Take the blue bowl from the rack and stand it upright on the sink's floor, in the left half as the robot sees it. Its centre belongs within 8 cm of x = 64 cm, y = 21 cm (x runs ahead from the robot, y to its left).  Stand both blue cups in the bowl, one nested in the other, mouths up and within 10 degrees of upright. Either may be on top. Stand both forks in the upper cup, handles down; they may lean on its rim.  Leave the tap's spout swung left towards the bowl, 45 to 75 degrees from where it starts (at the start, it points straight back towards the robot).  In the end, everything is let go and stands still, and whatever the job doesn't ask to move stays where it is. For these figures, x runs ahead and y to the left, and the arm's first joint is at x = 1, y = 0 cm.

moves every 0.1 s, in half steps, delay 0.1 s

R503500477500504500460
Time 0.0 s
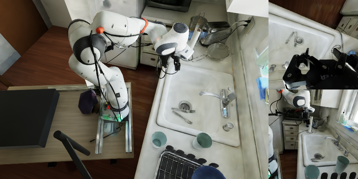C557 R570683425520596521494479598088e449589369

R507500454498506498460
R515498411497514496460
R520496374495518495462
R521494339493522493472
R520492321493524491482
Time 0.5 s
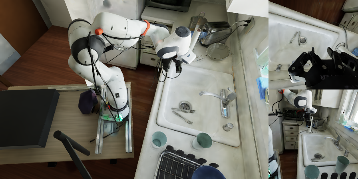C557 R573684413521596519502480598048e448590370

R519492313491524491493
R518492311491524491500
R519492313491524491500
R521494317491526491500
R523496317491526491500
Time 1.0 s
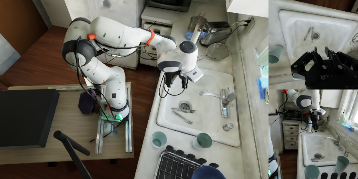C557 R578683379527596510519484597035e445591371

R525498316491524491500
R527500316491524491500
R533500315491524491500
R537500313491524493500
R538500310491526493500
